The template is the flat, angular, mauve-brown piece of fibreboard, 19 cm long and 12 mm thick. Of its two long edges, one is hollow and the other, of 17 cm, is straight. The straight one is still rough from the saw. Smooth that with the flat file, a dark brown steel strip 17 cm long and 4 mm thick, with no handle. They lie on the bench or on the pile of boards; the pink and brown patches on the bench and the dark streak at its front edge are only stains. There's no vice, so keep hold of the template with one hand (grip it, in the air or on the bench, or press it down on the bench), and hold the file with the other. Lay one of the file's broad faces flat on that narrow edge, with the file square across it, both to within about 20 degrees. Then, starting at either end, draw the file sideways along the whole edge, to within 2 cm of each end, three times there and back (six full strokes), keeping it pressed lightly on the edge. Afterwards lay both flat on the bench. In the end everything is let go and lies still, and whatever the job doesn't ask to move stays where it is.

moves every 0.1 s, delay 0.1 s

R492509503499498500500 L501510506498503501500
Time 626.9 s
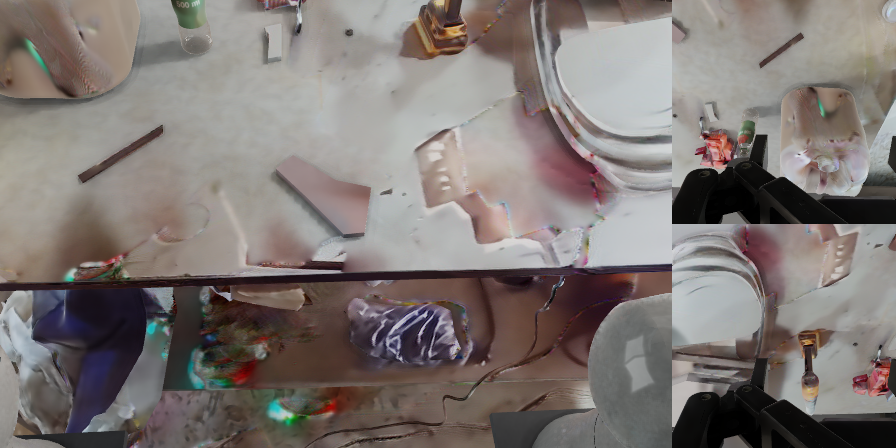C557 R581579372498589546400502493088e575532223 L401580361499589545400502494088e424532215

R485517505497496499500 L503521513497506501500
R476527509496495499500 L504532521496508502500
R470532513496494498500 L505539527495510502500
R468536515496494498500 L505543530495511502500
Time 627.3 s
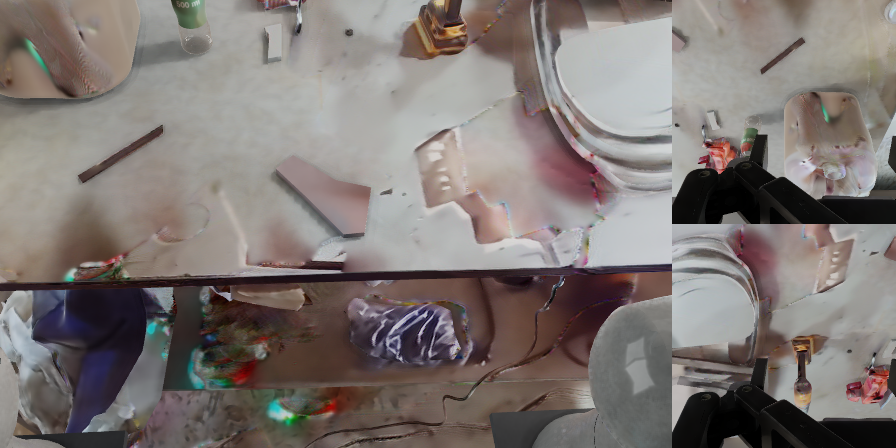C557 R577583373497590544401503489088e576531225 L402585364500590543400500498088e423529218

R474529513496496499500 L503534525496509502500
R474529513496496500500 L503534525496509502500
R473529513496496500500 L502534526496509503500
R469533514496496500500 L503537528496510503500
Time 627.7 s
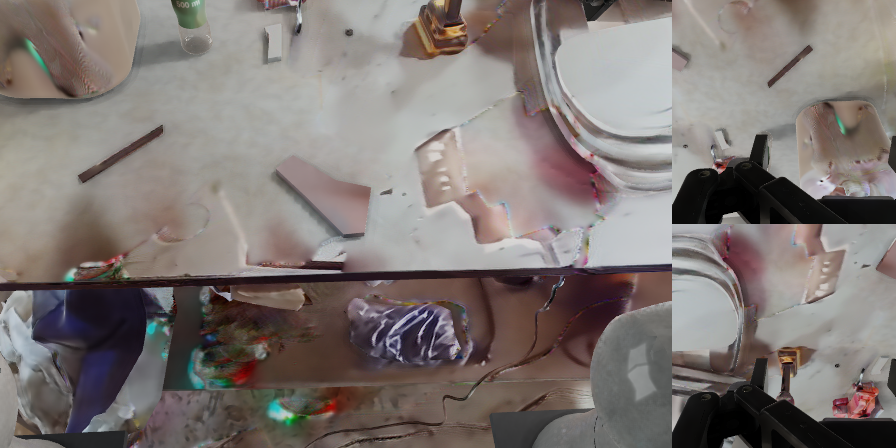C557 R569593376497592540402504482088e578525231 L404598371502592538400499508088e419519230

R474528512496497500500 L502530524496509502500
R474530513496497500500 L502532525496509502500
R473531514495496500500 L501532528496510503500
R469534514495495499500 L501535531496510503500
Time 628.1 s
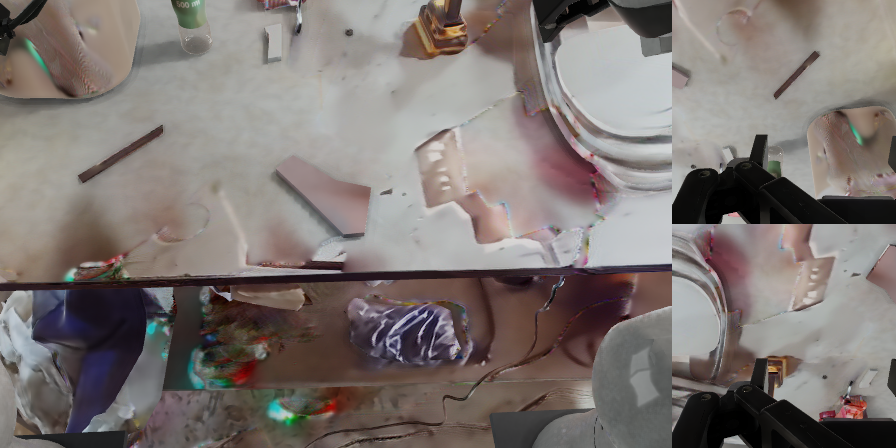C557 R561602378496593537403505477088e578520239 L405609376504594534401498516088e416513243

R474529512496496499500 L501529527496509503500
R473530513496497500500 L501531529496509502500
R472531514496497500500 L501533530496509502500
R469533515495496500500 L502536532496510502500
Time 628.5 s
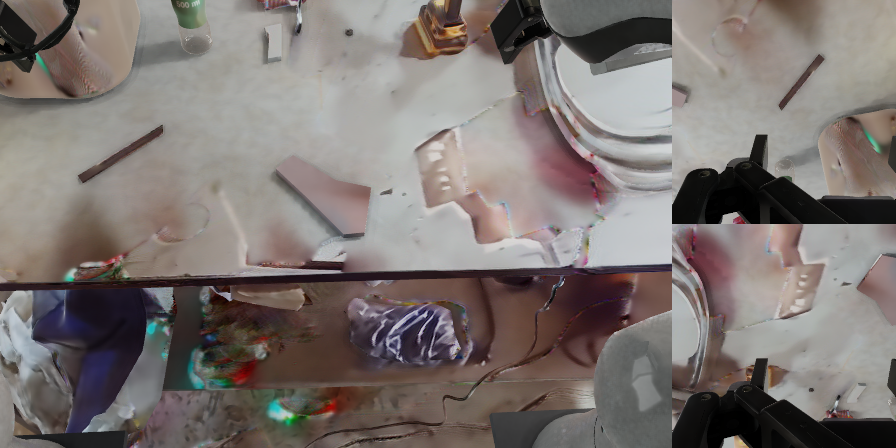C557 R554611381496594533404505472088e578514249 L406619382504595530403497525088e414508258

R473528514496497500500 L502530528496508502500
R472529515495496500500 L502532530496508502500
R471530517495496499500 L503534531496509502500
R468533518495496499500 L503538533496510502500
